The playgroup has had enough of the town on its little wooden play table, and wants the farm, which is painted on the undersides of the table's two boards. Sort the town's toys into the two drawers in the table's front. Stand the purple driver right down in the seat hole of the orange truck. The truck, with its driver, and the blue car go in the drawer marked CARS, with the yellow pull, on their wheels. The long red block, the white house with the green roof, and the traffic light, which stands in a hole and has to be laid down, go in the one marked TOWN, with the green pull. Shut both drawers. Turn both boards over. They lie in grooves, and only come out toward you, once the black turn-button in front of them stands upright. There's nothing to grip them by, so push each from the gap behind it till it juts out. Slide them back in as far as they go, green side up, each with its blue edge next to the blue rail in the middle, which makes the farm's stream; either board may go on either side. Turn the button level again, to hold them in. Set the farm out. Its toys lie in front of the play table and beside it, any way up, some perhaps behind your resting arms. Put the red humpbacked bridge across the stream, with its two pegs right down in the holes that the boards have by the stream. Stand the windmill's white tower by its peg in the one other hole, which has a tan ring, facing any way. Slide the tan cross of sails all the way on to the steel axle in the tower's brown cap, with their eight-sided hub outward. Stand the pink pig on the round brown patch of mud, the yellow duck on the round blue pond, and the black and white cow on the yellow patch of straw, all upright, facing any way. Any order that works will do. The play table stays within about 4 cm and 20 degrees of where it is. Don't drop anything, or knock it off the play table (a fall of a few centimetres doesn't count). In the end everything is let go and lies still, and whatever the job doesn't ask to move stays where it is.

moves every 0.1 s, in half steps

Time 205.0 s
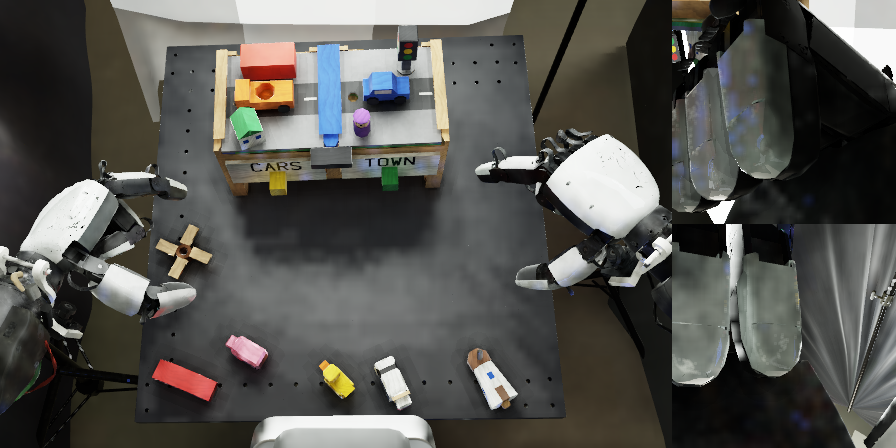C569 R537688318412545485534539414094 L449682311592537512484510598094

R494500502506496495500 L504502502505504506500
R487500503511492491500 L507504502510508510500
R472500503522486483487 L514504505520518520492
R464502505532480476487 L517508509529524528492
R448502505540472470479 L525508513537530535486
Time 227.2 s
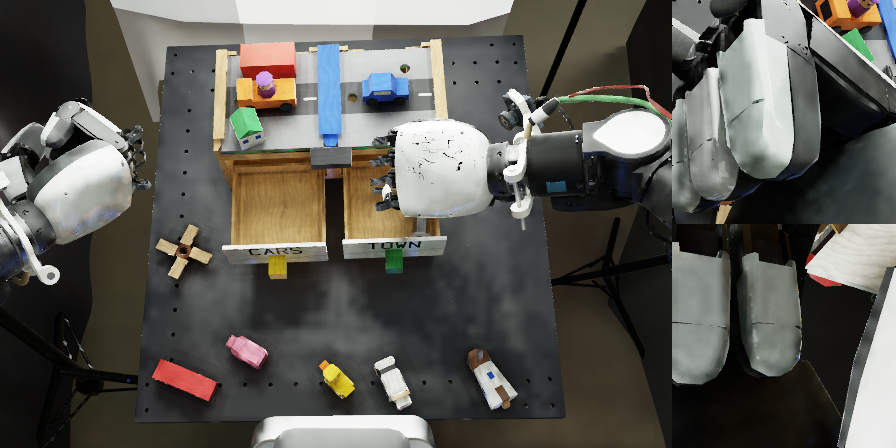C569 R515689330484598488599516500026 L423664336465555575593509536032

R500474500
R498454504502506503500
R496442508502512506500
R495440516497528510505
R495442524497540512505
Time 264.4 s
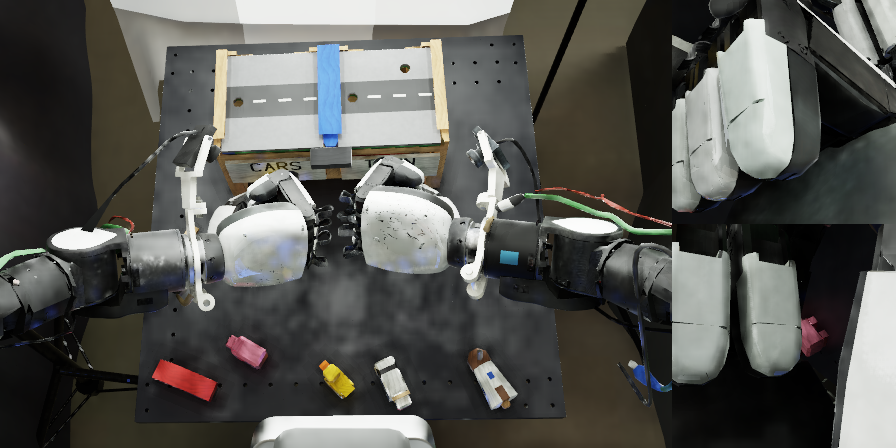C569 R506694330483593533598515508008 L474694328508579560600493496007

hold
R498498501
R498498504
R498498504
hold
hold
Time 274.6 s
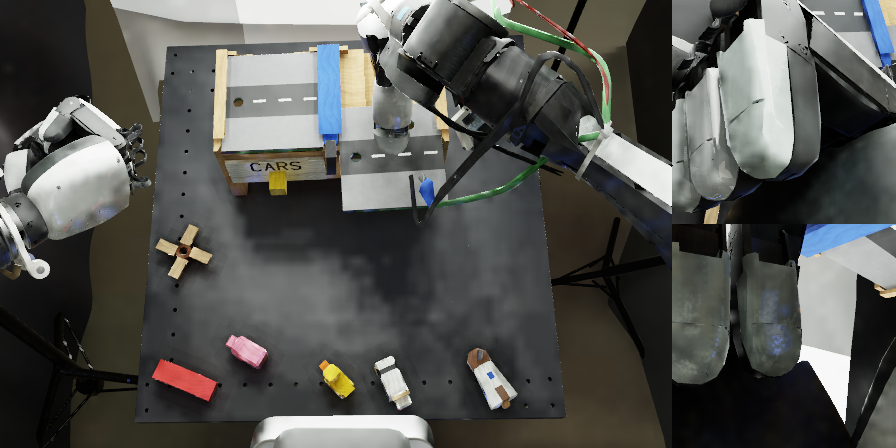C569 R505672344449582473503470405061 L424664337471560575595507531007

R501468512
R499482506
R497492502
hold
hold
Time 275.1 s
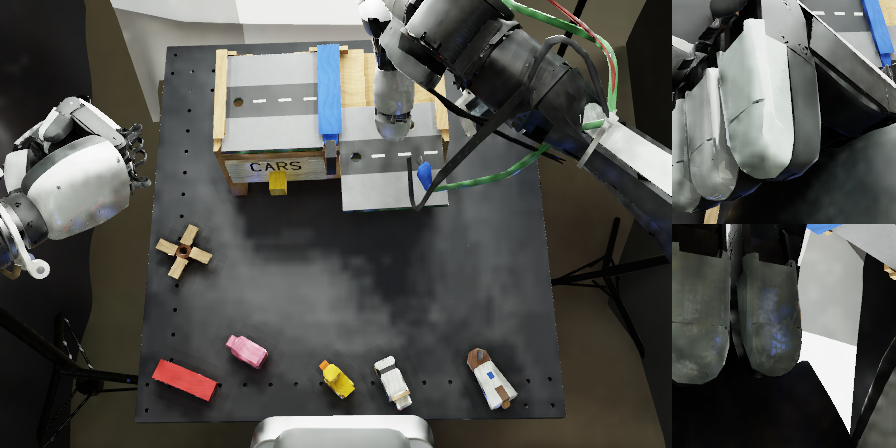C569 R506669346449582473503470405061 L424664337471560575595507531007

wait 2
R512496496495506504500
R524492492490510507500
R549482485484522515490
R577478482477532520490
R605474475468542527487
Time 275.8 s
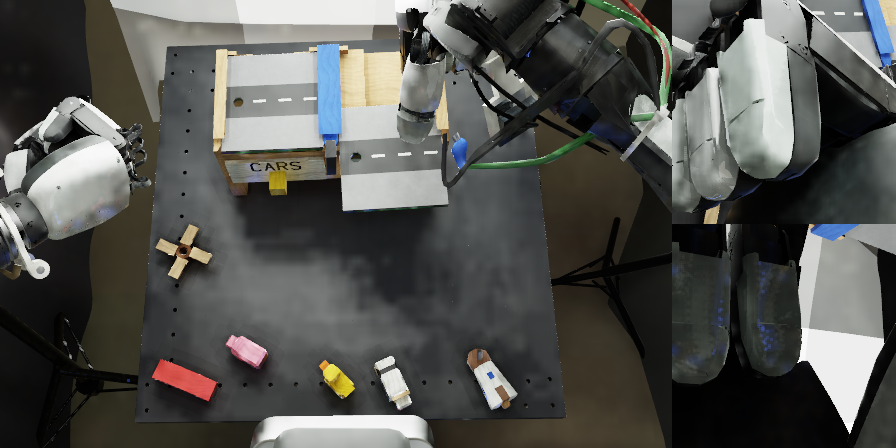C569 R513666341436571470494457410053 L424664337471560575595507531007

R615472470462550532492
R608478467458554534493
R597488469460554533500
R574500468460554533500
R557508466460552533500
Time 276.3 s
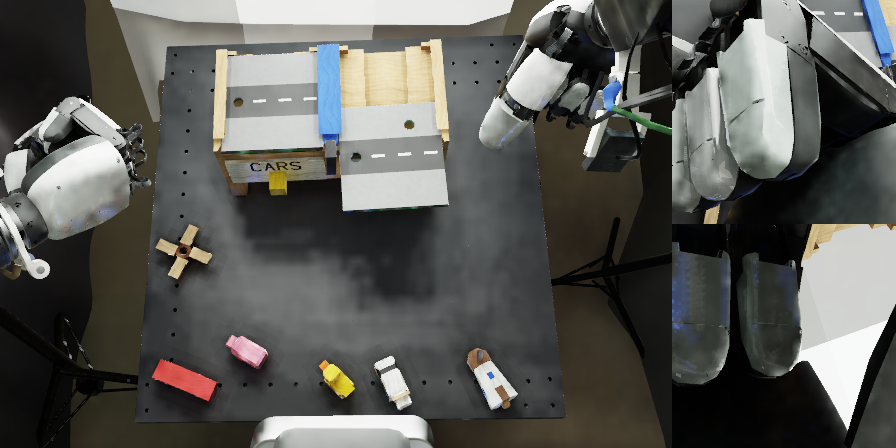C569 R531662333409540485478426437046 L424664337471560575595507531007

R542518466460550533500
R533526464460550533500
R517538467463550531500
R503546468465548530500
R480556465467546530500
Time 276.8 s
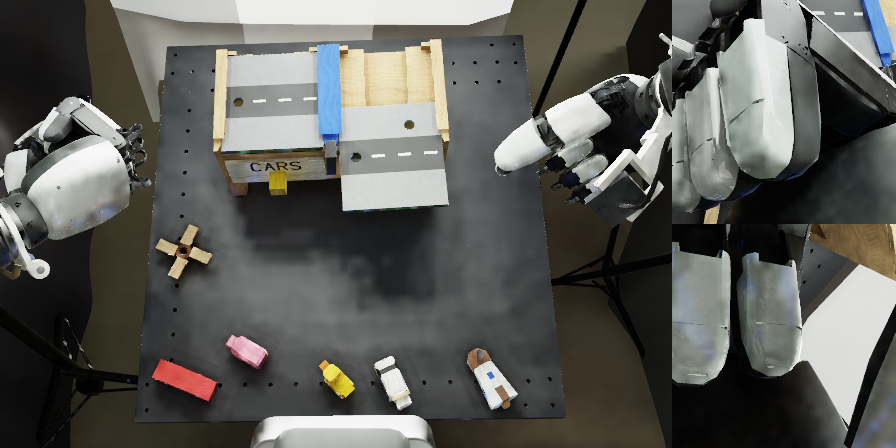C569 R533669326403512519484405475046 L424664337471560575595507531007

R466562466469544529500
R464558467473536523500
R468552472477532520500
R477538480485522514500
R486528485490514507500
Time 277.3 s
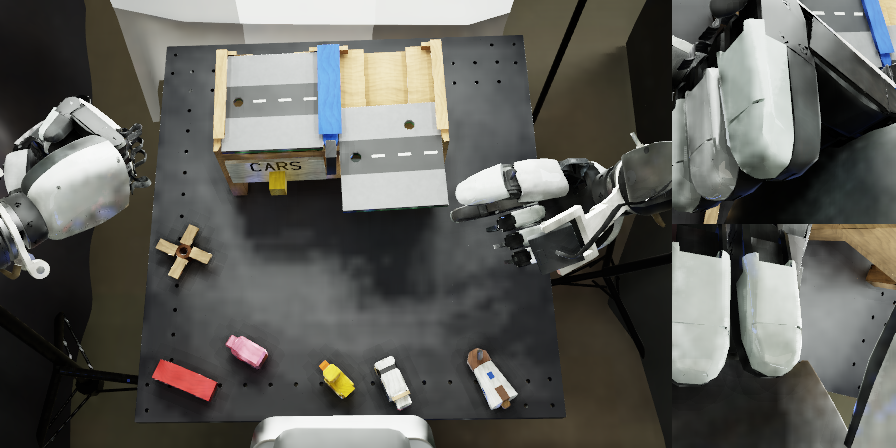C569 R524680320410501544498400497046 L424664337471560575595507531007

R495512494495508504500
R499504498
hold
hold
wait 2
R494500505
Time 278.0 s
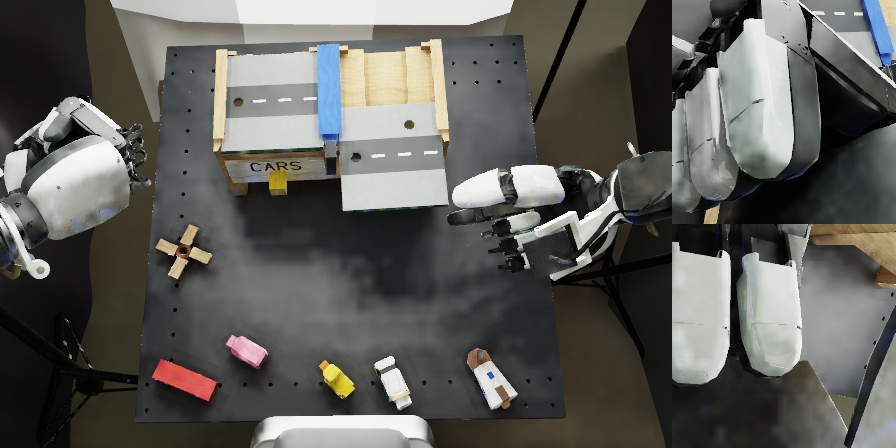C569 R524681320411500546499400499046 L424664337471560575595507531007

R484500509
R468500517
R450498523
R452498519
R461500515
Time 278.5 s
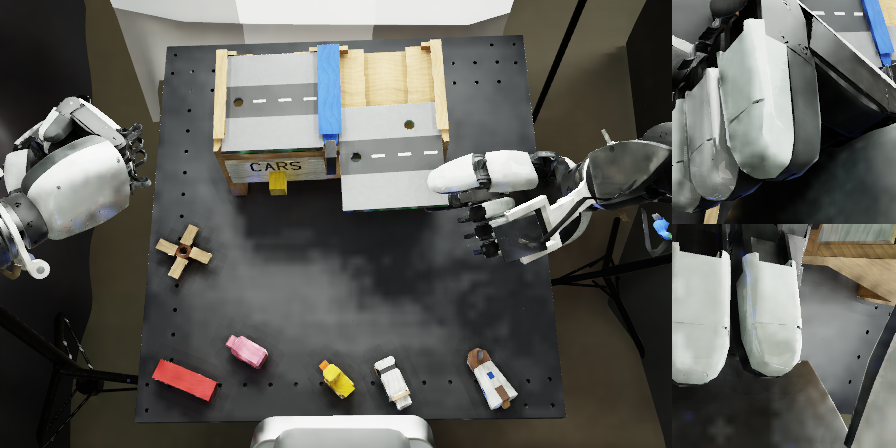C569 R517681324412500547499400498046 L424664337471560575595507531007

R479502506500498500460
R491500502500498500460
R497500500500498500471
R497500500500500500490
hold
